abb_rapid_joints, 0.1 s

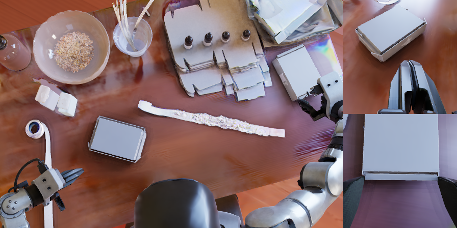R joints -40 -53 3 67 10 8 58, 289 -386 32, 54 18 -82, 31 -95 -1, 78. L joints 18 57 11 13 -33 -23 -74, 159 231 74, 36 -79 -50, -91 -41 -1, 0. Camera 118 11 1029, 16 -2 -99, -12 -99 0
T_ROB_R: MoveAbsJ [-39.8,-52.7,2.8,67.2,10.3,8.5,58.4], vmax, fine, tool0;
T_ROB_R: g_MoveTo 77.9;
T_ROB_L: MoveAbsJ [17.6,56.9,11.3,12.6,-32.6,-23.3,-74.2], vmax, fine, tool0;
T_ROB_L: g_MoveTo 0.0;

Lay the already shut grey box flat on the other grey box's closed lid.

T_ROB_R: MoveAbsJ [-27.8,-57.7,-1.4,42.4,16.9,23.5,56.6], vmax, fine, tool0;
T_ROB_R: g_MoveTo 70.4;
